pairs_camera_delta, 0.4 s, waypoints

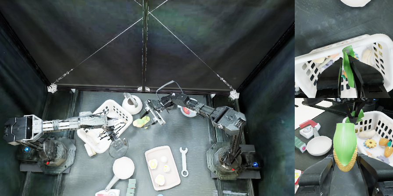R -34 132 1123, -80 60 2, -54 -74 39, 33. L -178 194 1113, 2 47 88, -82 52 -25, 6. Camera 1249, 3 -44 -90

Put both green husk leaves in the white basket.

R: position x=+0 y=+0 z=+0 grip=-23 | L: position x=-27 y=-58 z=+22 rotation rx=-0.8 ry=-1.3 rz=-2.2 grip=-5
